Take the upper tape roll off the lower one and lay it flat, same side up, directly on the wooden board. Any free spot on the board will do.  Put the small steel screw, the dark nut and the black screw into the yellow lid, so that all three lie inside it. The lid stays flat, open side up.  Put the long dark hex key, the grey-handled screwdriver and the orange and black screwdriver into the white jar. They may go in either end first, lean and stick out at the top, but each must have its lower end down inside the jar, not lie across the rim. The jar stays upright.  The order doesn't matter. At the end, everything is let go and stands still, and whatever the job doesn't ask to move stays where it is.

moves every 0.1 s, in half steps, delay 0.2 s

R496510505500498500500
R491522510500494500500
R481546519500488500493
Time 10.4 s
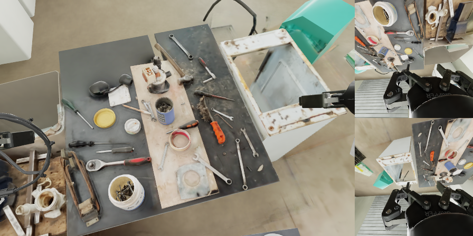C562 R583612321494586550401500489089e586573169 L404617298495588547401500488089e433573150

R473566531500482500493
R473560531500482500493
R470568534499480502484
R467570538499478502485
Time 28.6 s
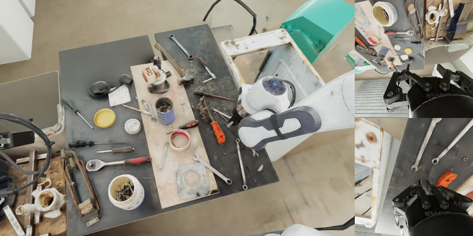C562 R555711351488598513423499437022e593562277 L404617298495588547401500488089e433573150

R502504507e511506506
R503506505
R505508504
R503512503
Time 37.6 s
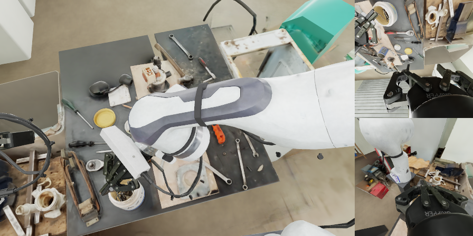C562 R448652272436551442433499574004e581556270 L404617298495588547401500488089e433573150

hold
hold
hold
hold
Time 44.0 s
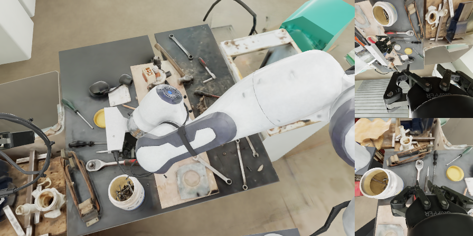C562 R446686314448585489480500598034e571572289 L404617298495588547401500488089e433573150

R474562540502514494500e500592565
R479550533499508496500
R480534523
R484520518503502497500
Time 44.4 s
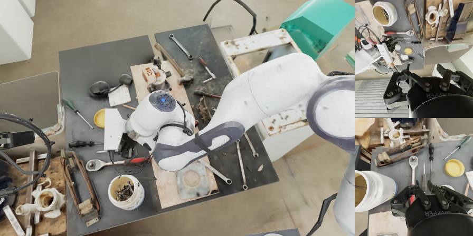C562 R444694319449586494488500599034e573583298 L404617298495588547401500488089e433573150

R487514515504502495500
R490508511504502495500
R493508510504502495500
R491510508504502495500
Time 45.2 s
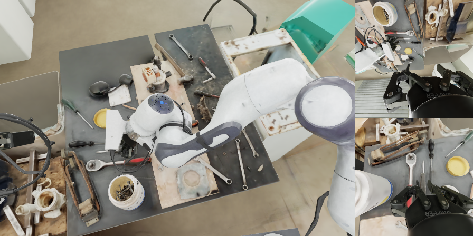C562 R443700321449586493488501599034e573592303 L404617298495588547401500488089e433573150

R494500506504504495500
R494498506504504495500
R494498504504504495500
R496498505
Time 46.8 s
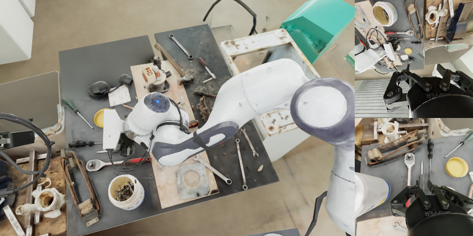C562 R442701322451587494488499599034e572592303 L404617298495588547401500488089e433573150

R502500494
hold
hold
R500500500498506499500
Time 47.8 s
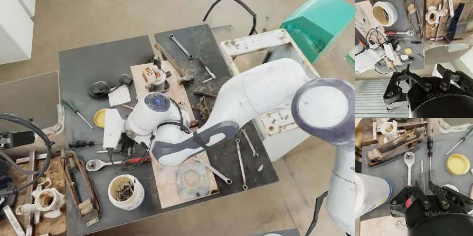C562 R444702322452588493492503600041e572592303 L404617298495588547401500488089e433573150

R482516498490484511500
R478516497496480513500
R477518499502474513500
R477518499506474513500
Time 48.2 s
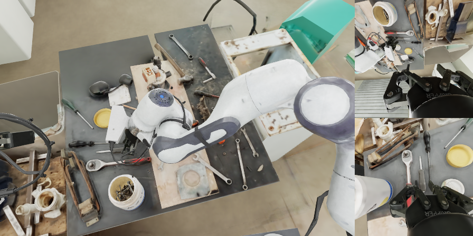C562 R445704323452587488500513599041e574594304 L404617298495588547401500488089e433573150

R479520501508472513500
R480522502509472511500
R478522503511472512500
R478524503511472512500
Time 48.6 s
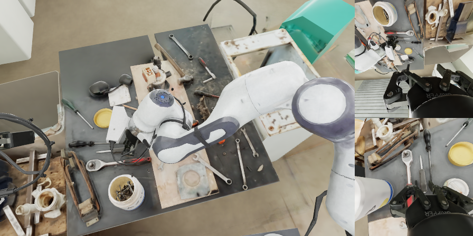C562 R445705322452587487501515599041e575596305 L404617298495588547401500488089e433573150

R476526503511472512500
R473526504512470514500
R472526503512470514500
R470528503512470514500
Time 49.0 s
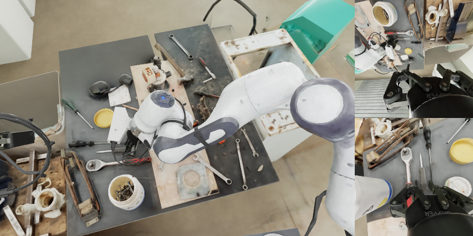C562 R446708322453587486501516599041e574597306 L404617298495588547401500488089e433573150

R472524503514470515500
R472522503514470515500
R472522503514470515500
R471524505514470515500
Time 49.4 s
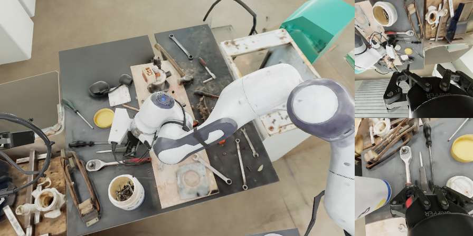C562 R446710322452587486502517598041e574598306 L404617298495588547401500488089e433573150

R473528506515468513500
R473532506515468513500
R473538506515468513500
R473542506515468513500
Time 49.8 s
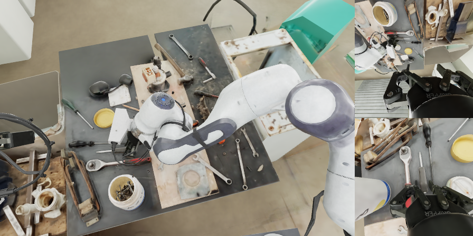C562 R446710322452586486502517598041e573599306 L404617298495588547401500488089e433573150

R500500500500500500500
R500500500500500500500
hold
hold
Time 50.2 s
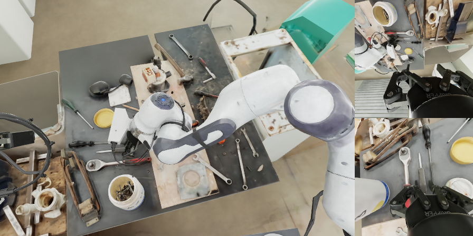C562 R445710323451586487501516599041e573600306 L404617298495588547401500488089e433573150

R499498497
R497496497
R497496497500500500460
R496496499500500500460
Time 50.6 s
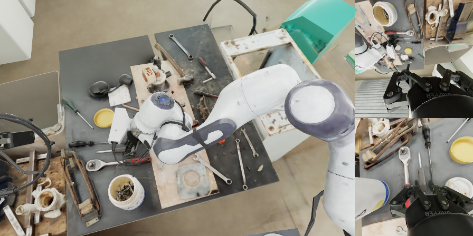C562 R445710323452586487502516599041e573599306 L404617298495588547401500488089e433573150

R498498499500500500460
R498498499499500502475
R498500499499500502477
R498500499499498502477
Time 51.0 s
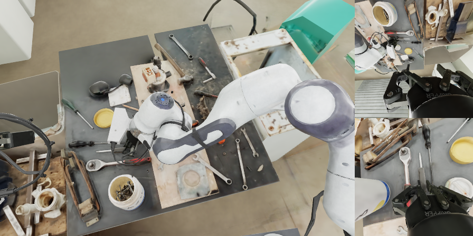C562 R445710323452587487502516599024e573598306 L404617298495588547401500488089e433573150

R498498499499498502477
hold
hold
hold
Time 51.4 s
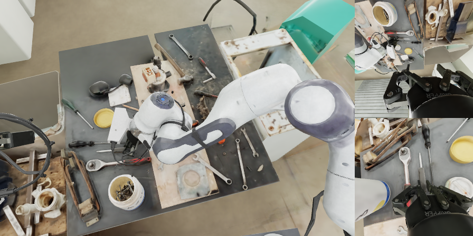C562 R445710323452587487503517599024e573598306 L404617298495588547401500488089e433573150

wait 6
R498494499
R498490499
R498478499
R501468498e498468487
R503454497e502454482
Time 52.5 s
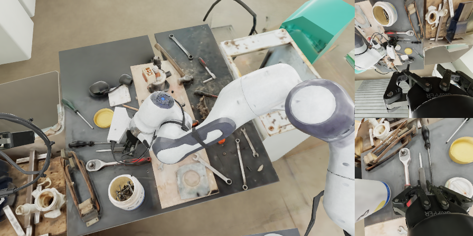C562 R445709323451586486503517598024e573598306 L404617298495588547401500488089e433573150

R509442497507490498490
R516430495510478495490
R526426492511470491490
R537426489513456485490e526444473
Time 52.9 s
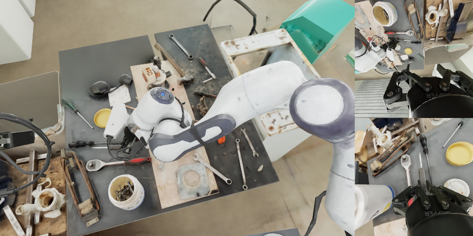C562 R443702323449585485507521597024e574595305 L404617298495588547401500488089e433573150

R544428487514446483490e523448474
R549428484517438480490
R549426484517434480490
R548422488517432478490
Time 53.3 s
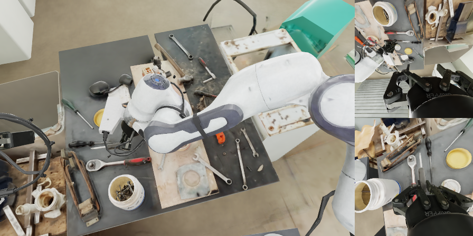C562 R447691320457588480498521598024e577588302 L404617298495588547401500488089e433573150

R545420491517432478490
R544416493519434479490e499468479
R544414493519434479490e497468478
R544412493521434480490
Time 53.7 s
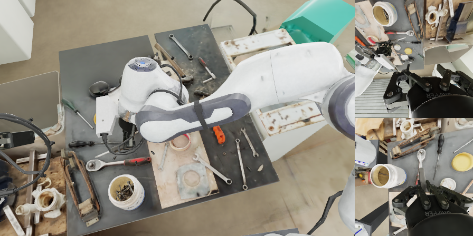C562 R454678316476594475474518595024e579581297 L404617298495588547401500488089e433573150

R544412500523432480490
R543414503527432481490
R542412505528432479490
R541418505530434480490
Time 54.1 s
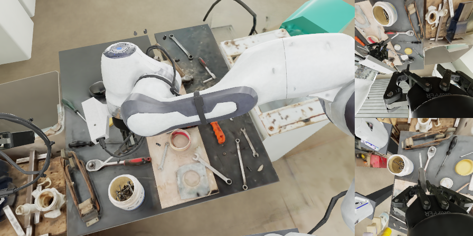C562 R459665311492597477453517587024e578576293 L404617298495588547401500488089e433573150

R540422507531434481490e486456460
R535434507533434481490e488460460
R533444509533434483490
R529458507533434483490
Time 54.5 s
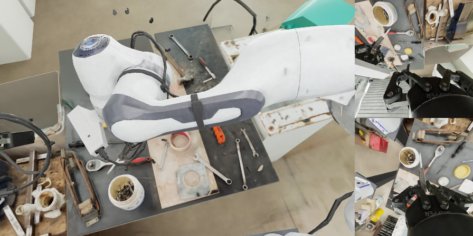C562 R464653307505599487435513575024e576570288 L404617298495588547401500488089e433573150

R527466507533434483490
R526474504535432484490
R522474503535432484490
R518474502537434484490e503454440
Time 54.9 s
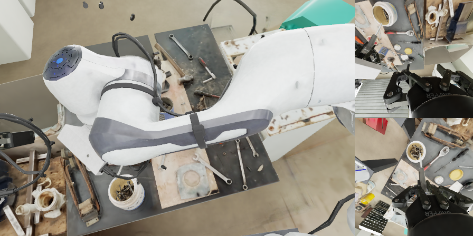C562 R465648303512599503420508559024e575565283 L404617298495588547401500488089e433573150

R514474502537434484490e504452436
R507474504540434486490
R501474504542434488490
R493478502541434490490
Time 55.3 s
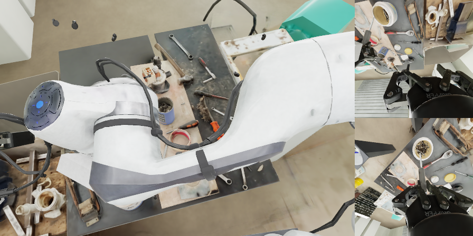C562 R467645299514597520408505540024e576560277 L404617298495588547401500488089e433573150

R489478501538436491490
R482480498538436493490e518476457
R478480497538436493490e520480464
R472480497537436495490
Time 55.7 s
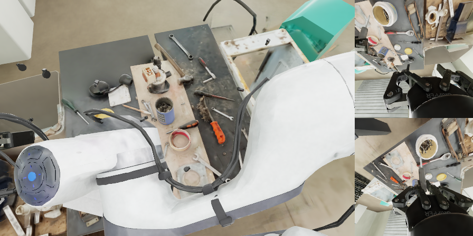C562 R466643295509592538402501521024e578557272 L404617298495588547401500488089e433573150

R470482495539436496490
R465482493539436498490
R461482490539436498490
R462482488534440498490e521494488
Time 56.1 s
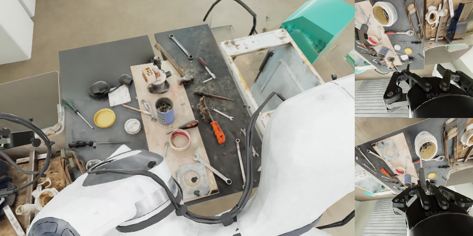C562 R463643291497585553400497498024e580555268 L404617298495588547401500488089e433573150

R463482490530446497490e518496491
R468482496528452497490
R473480504525462495490
R475480507523466495490
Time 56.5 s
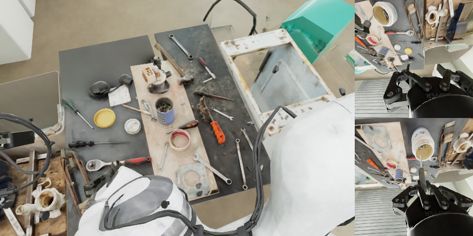C562 R459643286481576562403495477024e583554267 L404617298495588547401500488089e433573150

R473480506520468496490
R472480503520466496490
R473480504520470496490
R477482505520472496490
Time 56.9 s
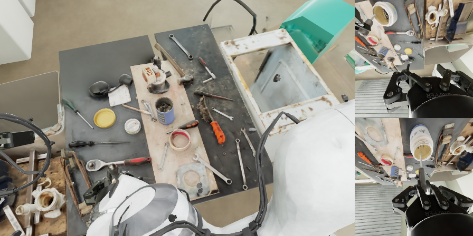C562 R456644284473572564406495466024e583554266 L404617298495588547401500488089e433573150

R479482506518474497490
R480482508516478497490
R484480512514482496490
R483478513514484496490
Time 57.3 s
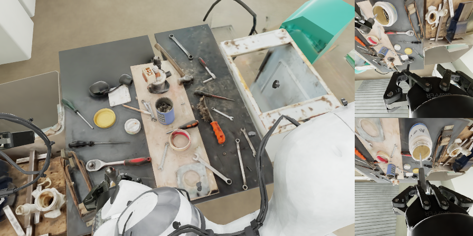C562 R455644283469570565408496461024e584554266 L404617298495588547401500488089e433573150

R483476513514484496490
R483476513514484496490
R483476513512486495490
R488480511510488495490
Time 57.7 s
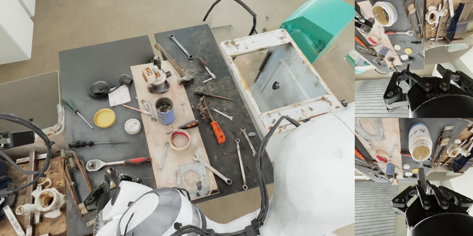C562 R455644283467568565409496459024e584554266 L404617298495588547401500488089e433573150

R491484508508490494490
R494488506506492496490
R494492504501494496490
R497496503
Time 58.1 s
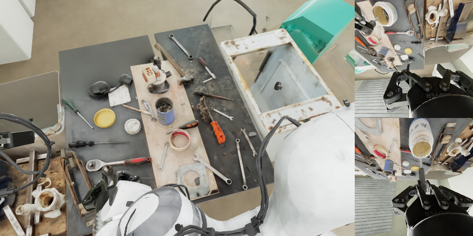C562 R454642284465566567411498455024e584554266 L404617298495588547401500488089e433573150

hold
hold
hold
R503504499
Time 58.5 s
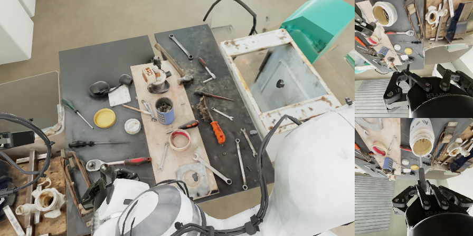C562 R453641285465566567412500453024e584554266 L404617298495588547401500488089e433573150

R503504499
R503504499
R503502499
R501502496
R501502496
R501502496
R501502496
R501502496
R501502496
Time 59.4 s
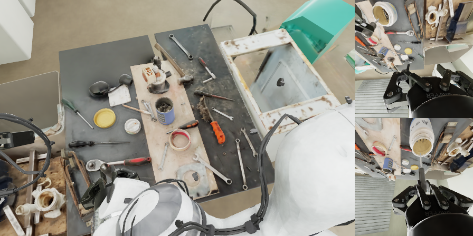C562 R453641285465566566412500453024e584554267 L404617298495588547401500488089e433573150

R501504496
R501504496
R496508494502502501490
R490514493
R488536492
R490556493504504501490
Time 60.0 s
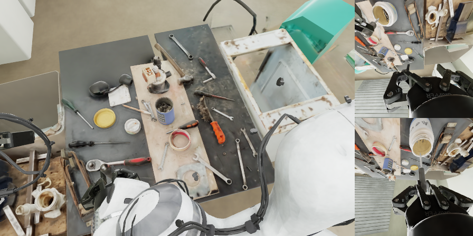C562 R453642284465567566412500453024e584554267 L404617298495588547401500488089e433573150

R493572496505506504490
R496582501509506505490
R496580505513506506490
R497570510515506505490e420460390
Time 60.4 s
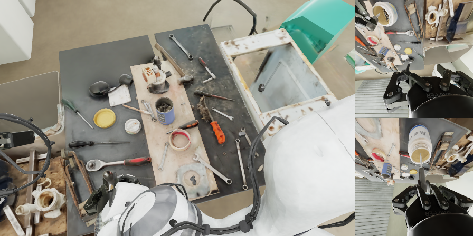C562 R453650281465570562412499452024e580554267 L404617298495588547401500488089e433573150

R494548513515506505490e430464391
R493534517517504506490
R492530518517504506490
R492522518515504507490
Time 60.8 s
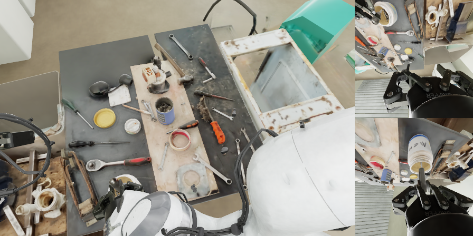C562 R454662280466570562412499453024e573551260 L404617298495588547401500488089e433573150

R492520518513504506490e445480396
R492516518513504506490e450482395
R494516519513504506490
R496516524513506504490
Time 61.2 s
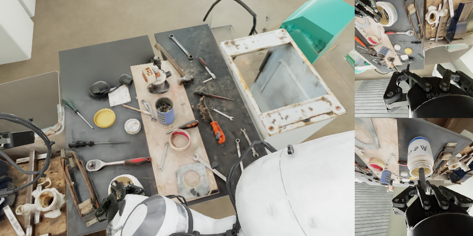C562 R454667279465570562412499452024e568549252 L404617298495588547401500488089e433573150

R496510524513506504490
R496510524513506506490
R496510520511506506490
R496508520511506506490
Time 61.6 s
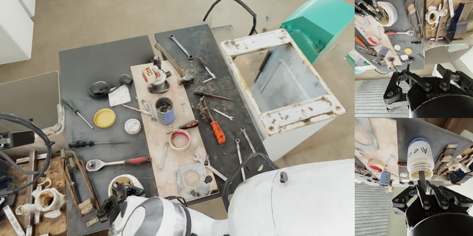C562 R454669279465569563412500452024e564548245 L404617298495588547401500488089e433573150

R496504520511506506490
R494500519511506504490
R494496519511506506490
R494496519509506505490
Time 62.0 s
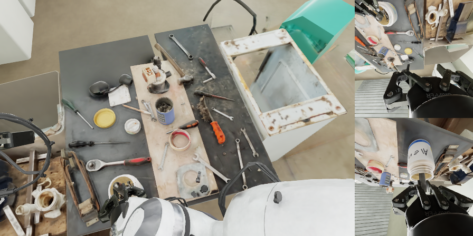C562 R454671279465569564412500452024e562548241 L404617298495588547401500488089e433573150

R494494519509506505490
R494494519510504503490
R495496515508502502490
R496498511508500501490
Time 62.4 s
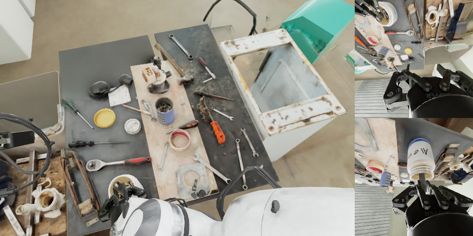C562 R454671280465567565411499454024e561548238 L404617298495588547401500488089e433573150

R499500508
R501500504
hold
hold
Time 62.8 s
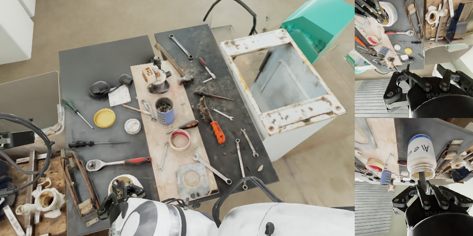C562 R453670281465565568411500455024e559548234 L404617298495588547401500488089e433573150

hold
hold
hold
hold
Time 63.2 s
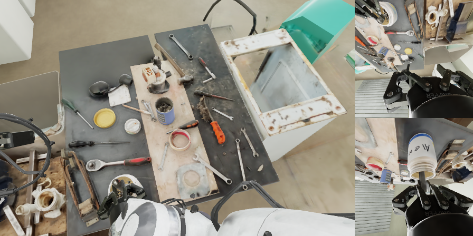C562 R453670282465564568411501454024e558548233 L404617298495588547401500488089e433573150

hold
R501500496496500501515
R501500496496500501515
R501500496496500501515
